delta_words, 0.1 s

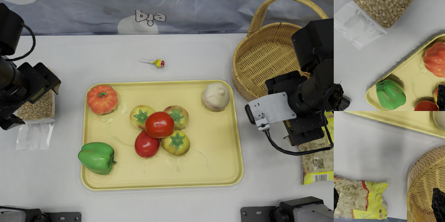R 256 545 175, 0 100 4, -28 -4 96, 93. L -280 550 200, 1 100 0, 67 0 74, 94. Camera 721, 1 95 32, 100 -1 0

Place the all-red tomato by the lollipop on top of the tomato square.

R right 8 down 3 near 9 tipnear 3 ccw 1 open 1 L right 0 tipaway 0 close 1
